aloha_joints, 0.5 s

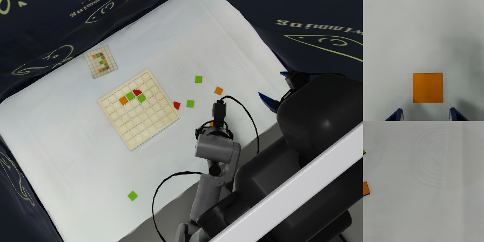R joints 47 -34 20 -140 17 26 -56, 244 -215 126, 80 13 -58, 13 -99 -4, 102. L joints -3 18 -44 -121 -175 -82 -96, 251 21 36, 30 -27 -91, -66 -75 0, 34. Camera 89 283 1415, 18 -14 -97, -60 -80 0
[-0.058, 0.323, -0.760, -2.119, -3.048, -1.436, -1.683, 0.33, 0.813, -0.590, 0.352, -2.451, 0.291, 0.459, -0.978, 1.00]

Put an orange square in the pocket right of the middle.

[-0.084, 0.314, -0.772, -2.062, -3.048, -1.404, -1.690, 0.33, 0.813, -0.590, 0.352, -2.451, 0.291, 0.459, -0.978, 1.00]
